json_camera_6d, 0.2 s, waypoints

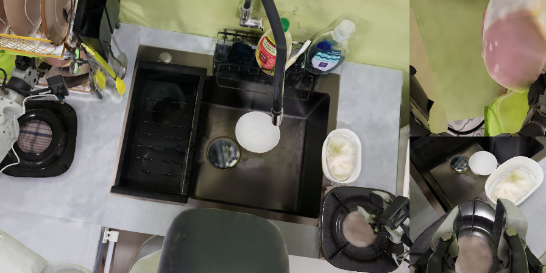R 398 162 1005, -61 -50 62, 72 -68 17, 40. L -437 -238 1095, 34 -88 34, -5 34 94, 120. Camera 1166, 0 -23 -97
{"right": {"position": [0.398, 0.162, 1.005], "rotation": [-0.334, -0.543, -0.770, 0.716, -0.677, 0.167], "gripper": 0.040}, "left": {"position": [-0.437, -0.238, 1.095], "rotation": [0.939, 0.336, -0.071, -0.051, 0.341, 0.939], "gripper": 0.120}}

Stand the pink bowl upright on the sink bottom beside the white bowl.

{"right": {"position": [0.398, 0.162, 1.005], "rotation": [-0.335, -0.545, -0.769, 0.716, -0.677, 0.168], "gripper": 0.040}, "left": {"position": [-0.438, -0.235, 1.091], "rotation": [0.945, 0.316, -0.080, -0.013, 0.282, 0.959], "gripper": 0.120}}
